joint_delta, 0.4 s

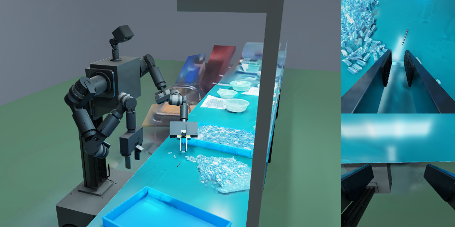R joints 135 -67 61 114 56 -136 -125, 296 -414 81, 0 -1 -100, -1 -100 1, 86. L joints -128 -113 152 -59 -30 52 10, 465 -132 46, 21 -67 -71, -95 -30 0, 19. Camera 954 -1675 846, -32 88 -34, 94 34 0

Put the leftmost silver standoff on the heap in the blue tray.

L482502497469497534477481
